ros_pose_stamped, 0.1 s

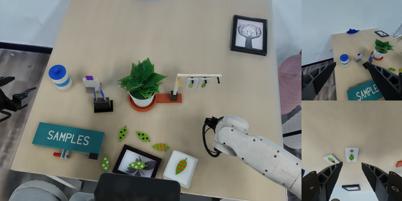R 409 -255 49, 47 -13 -87, 28 96 0, 50. L 356 415 285, 77 -29 -57, -34 -94 1, 80. Camera 20 -25 988, 43 6 -90, 13 -99 0
right_pose: {position: {x: 0.4094, y: -0.2546, z: 0.0495}, orientation: {x: 0.137, y: 0.958, z: -0.034, w: 0.250}}
right_gripper: {position: 0.0500}
left_pose: {position: {x: 0.3564, y: 0.4147, z: 0.2854}, orientation: {x: 0.873, y: -0.152, z: 0.455, w: 0.087}}
left_gripper: {position: 0.0796}

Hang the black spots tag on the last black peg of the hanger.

right_pose: {position: {x: 0.4088, y: -0.2535, z: 0.0435}, orientation: {x: 0.141, y: 0.959, z: -0.037, w: 0.243}}
